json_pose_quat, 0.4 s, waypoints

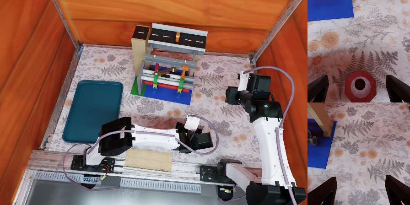R 309 -306 253, 69 0 -73, 0 -100 0, 59. L 195 -135 92, 70 -17 -70, -24 -97 0, 69. Camera -135 19 940, 47 2 -88, 8 -100 2
{"right": {"position": [0.309, -0.306, 0.253], "rotation": [0.001, -0.929, -0.002, -0.369], "gripper": 0.059}, "left": {"position": [0.195, -0.135, 0.092], "rotation": [0.048, 0.915, -0.109, 0.386], "gripper": 0.069}}

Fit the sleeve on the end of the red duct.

{"right": {"rotation": [0.001, -0.929, -0.002, -0.370], "gripper": 0.060}, "left": {"position": [0.192, -0.139, 0.081], "rotation": [0.050, 0.917, -0.124, 0.376], "gripper": 0.070}}
